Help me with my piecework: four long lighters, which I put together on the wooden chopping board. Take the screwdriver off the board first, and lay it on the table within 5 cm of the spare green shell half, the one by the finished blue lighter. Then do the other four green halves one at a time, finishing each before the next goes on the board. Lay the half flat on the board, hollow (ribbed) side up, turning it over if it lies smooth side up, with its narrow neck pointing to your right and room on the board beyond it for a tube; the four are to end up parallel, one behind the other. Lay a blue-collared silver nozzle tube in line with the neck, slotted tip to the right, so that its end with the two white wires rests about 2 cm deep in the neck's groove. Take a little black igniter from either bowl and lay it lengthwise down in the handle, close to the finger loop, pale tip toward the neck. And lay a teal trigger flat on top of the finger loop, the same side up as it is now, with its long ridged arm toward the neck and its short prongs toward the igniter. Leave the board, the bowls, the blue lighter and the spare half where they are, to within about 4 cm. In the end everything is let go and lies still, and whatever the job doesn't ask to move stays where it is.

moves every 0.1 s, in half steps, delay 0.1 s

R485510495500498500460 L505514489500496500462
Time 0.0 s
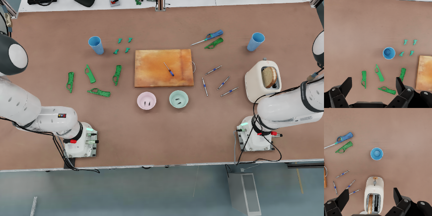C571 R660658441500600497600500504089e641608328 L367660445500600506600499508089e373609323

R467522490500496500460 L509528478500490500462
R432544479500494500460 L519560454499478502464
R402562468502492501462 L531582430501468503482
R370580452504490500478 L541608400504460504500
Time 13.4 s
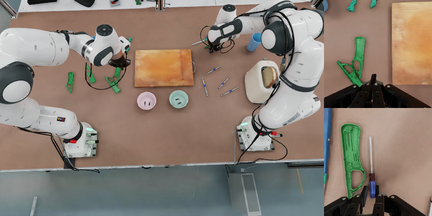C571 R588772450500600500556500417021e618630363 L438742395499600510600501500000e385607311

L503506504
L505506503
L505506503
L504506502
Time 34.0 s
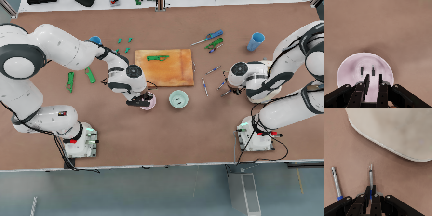C571 R614772372526596514548500412009e631607324 L470763350500600499400500509023e388614334

R497480501500502500491
R496460503500500500491
R481426511497486501491
R467398517496474503491
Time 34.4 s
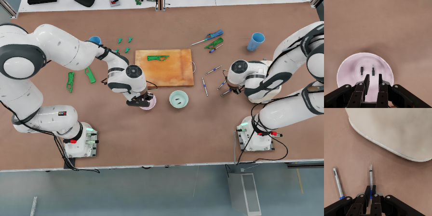C571 R613770373526596512547498412009e632607321 L470763350500600499400500509023e388614334

R430396541490442506491
R398404561484416510491
R370434585478392512491
R350462606475378510491
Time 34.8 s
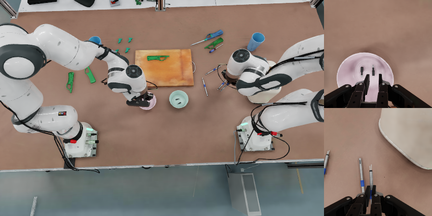C571 R603755379519597513571496430009e639605308 L470763350500600499400500509023e388614334

R338490622478370509491
R342512627479372505491e383518634
R368530611486396502491e378522627
R369540613490396502491e370530625
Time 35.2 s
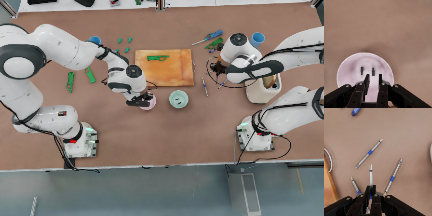C571 R584747390504599511598498480009e637606313 L470763350500600499400500509023e388614334

R393544596493418501491
R391544595496418503491
R414540578497436501491
R400534588500424504491
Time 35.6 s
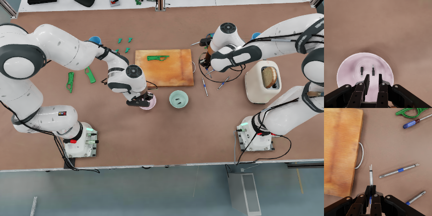C571 R568748402496600507596502527009e625608324 L470763350500600499400500509023e388614334

R418532573500440504491
R402532587501424507491
R426536575500442504491
R405538591504426506491
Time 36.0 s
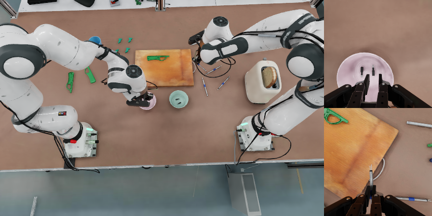C571 R554748410488599506580506560009e618611332 L470763350500600499400500509023e388614334

R384542605506410510491
R370546611509400513491
R365554616511400514491
R380566605509412513491
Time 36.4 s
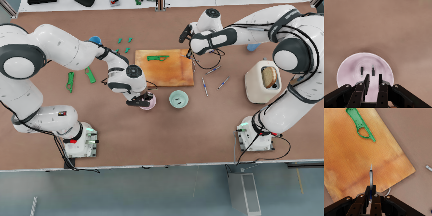C571 R539747421480598505543505590009e612617341 L470763350500600499400500509023e388614334

R393576596509424513491
R419588576504446509491
R441598560503462508491
R464596540500480504491
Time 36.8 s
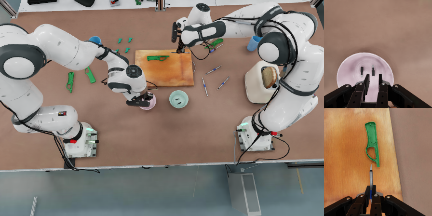C571 R525750432473596502507500600009e607626353 L470763350500600499400500509023e388614334

R482588527497492501491
R491570522
R495552520
R497542519
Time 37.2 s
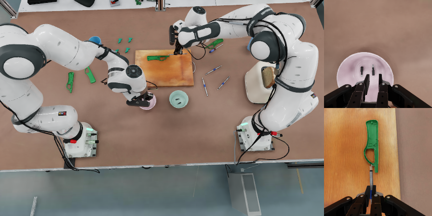C571 R522759434471596499497500600009e604632359 L470763350500600500400500509023e388614334

R498538517
R498540517
R501542516
R501540516
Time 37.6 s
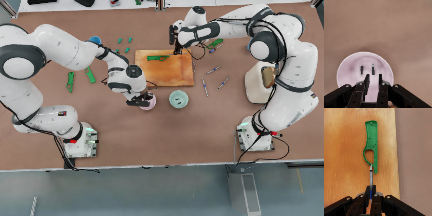C571 R521759435471596499497500600009e604633359 L470763350500600500400500509023e389614334

R501534512
R500524509
R500510504
hold
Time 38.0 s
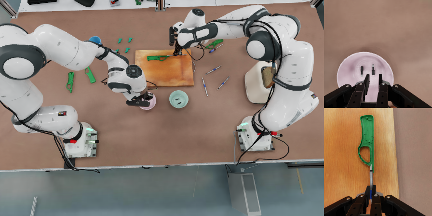C571 R521764437471596499499501600009e603636362 L470763350500600500400500509023e389614334

R502492496
R503490495
R505492494
R505494494
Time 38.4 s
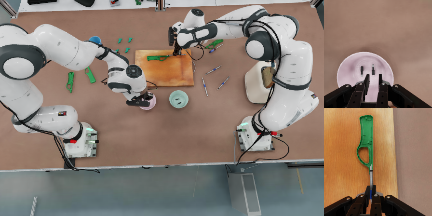C571 R520765437471596499498500600009e603637363 L470763350500600500400500509023e389614334

R507494495
R507494495
R507494495
R507494495
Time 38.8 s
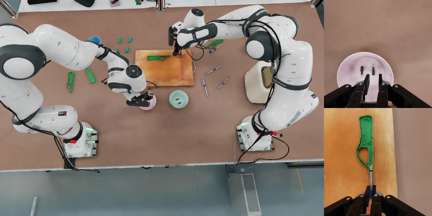C571 R520764437471596499498501600009e603637363 L470763350500600500400500509023e389614334

R508496493
R508498493
R505500494
R504502497
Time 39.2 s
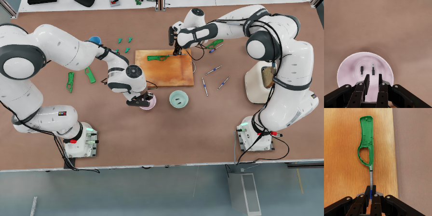C571 R521764437471596499499500600009e603636362 L470763350500600500400500509023e389614334

hold
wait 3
R495506502500502500491
R488512501502506501491
R488512501
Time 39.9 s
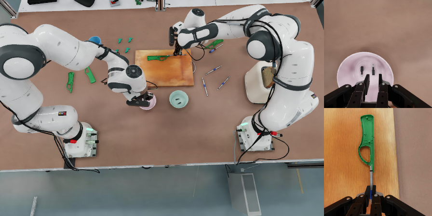C571 R521764436471596499499501600009e603636362 L470763350500600500400500509023e389614334

R488510501
R487510503
R487508503
R489508504
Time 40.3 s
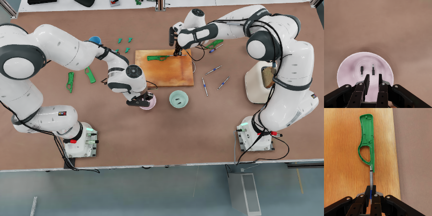C571 R521764436472596499501502600009e603636362 L470763350500600500400500509023e389614334

R489508504
R489508504
R492508503
R496508504
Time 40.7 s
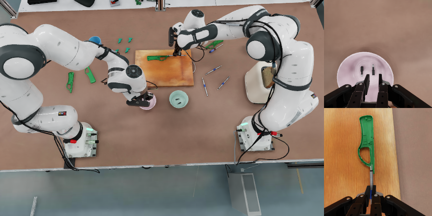C571 R520764436471596500501500600009e603636362 L470763350500600500400500509023e389614334

R497506505
R499506506
R498504504
R496502503
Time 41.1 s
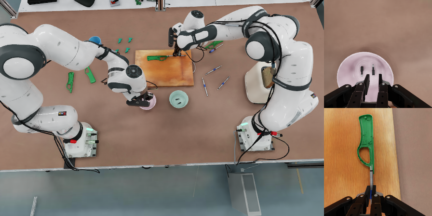C571 R520765436471596501501500600009e602636362 L470763350500600500400500509023e389614334

R496500503
R494498504
R494498504
R496498503
hold
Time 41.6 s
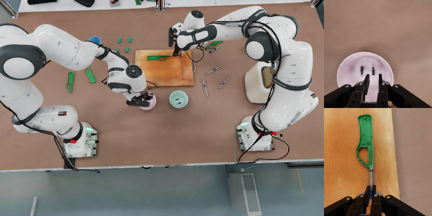C571 R520765437471596501501499600009e602637362 L470763350500600500400500509023e389614334

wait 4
R499498497
R498498495497498501491
R498498495
R500498496
hold
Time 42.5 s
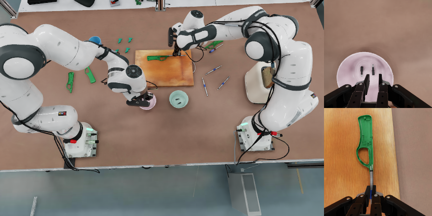C571 R520765436471596500501500600009e602637362 L470763350500600500400500509023e389614334

hold
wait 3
R500498500499498502516 L504520496500498500500
R500498500499498502516 L508540493500494500500
R500498500500500500516 L509552491
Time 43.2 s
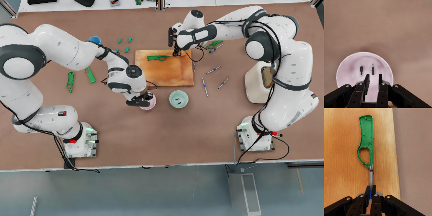C571 R520765436471596500500500600013e602637362 L469764350500600500400500509023e389614334

R500498500500500500506 L517558484
R498482499 L522546482495496497500
R498464499 L524532488493498496500
R514446489501496498500 L524522492493498496500
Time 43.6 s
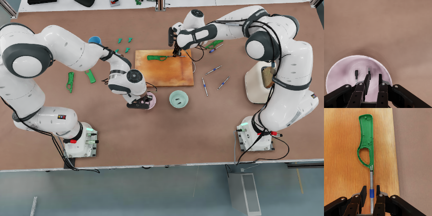C571 R520764437471596499500501600024e603637362 L468769349498600502400498507023e392616336

R530430480502494496500 L521516497496498496500
R573430452506482492500 L519514498
R611436426508474488500 L519514498
R651454399511464483506 L518514496
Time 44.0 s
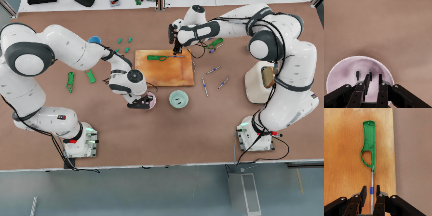C571 R522758436471596499495500600024e605632359 L469770350499600502400499507023e393617338

R677466383512460481506 L514512494
R691476374513456479506 L510508494496500498478
R693480375515454479500 L504502497498500499478
R692484377517454479500 L502498501500500500479
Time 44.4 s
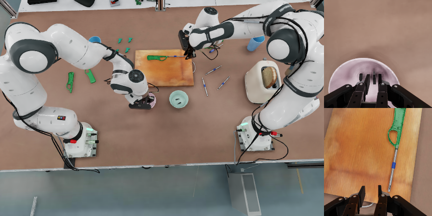C571 R542754423478597496474498597030e614621349 L471772349500600499400500506013e393619341

R691484379517452479500 L498494504502500501495
R690486381517452479500 L498494504502500501495
R688486384515452479500 L496494503502500501495
R682492388515454479500 L495474502
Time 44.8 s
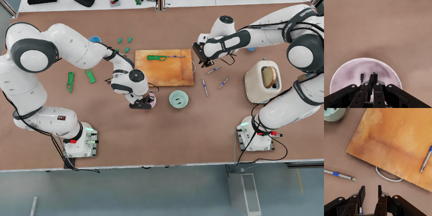C571 R567754407486599495451498587030e622612335 L472772349500600499400500506005e393619341

R677498394514456480500 L495456502
R657512407513462484500 L497420519502490501495
R640524418512466486500 L492392543504482504495
R606538441510474489500 L491392598507458508495
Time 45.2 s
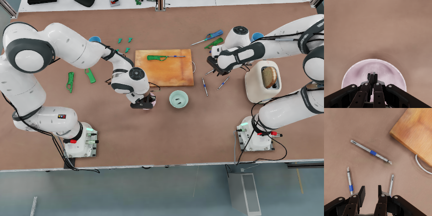C571 R587756394494600495435500576030e628607323 L474768347503600497400503504005e392618341

R579548459509480491500 L492404644511436510495
R550544476507488495500 L502434674508416511495
R530540488506492496500 L518456682503400508495
R520530496505496498500 L529476683496392503495
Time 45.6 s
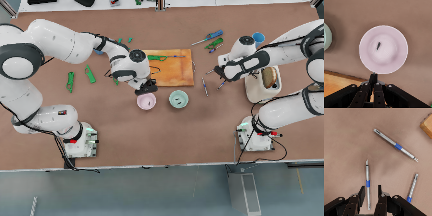C571 R599763386499600497427501568030e630607321 L476753369502600502405502470005e388614334

R515520501 L542494678493390501495
R515514501 L550510673489392499495
R514508503 L553522675487392498495
R514504503 L553530670489398499495
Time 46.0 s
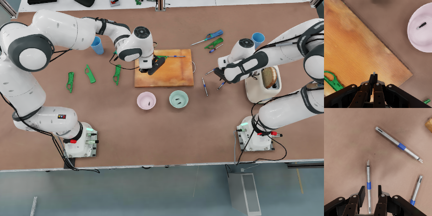C571 R599765385499600497427501568030e629607323 L479748394501600505431504428005e390618342

R514504503 L551534665491402500495
R512504499 L548540645492414503495
R508504497 L543544629493424501495
R503502495 L536556592493446501495
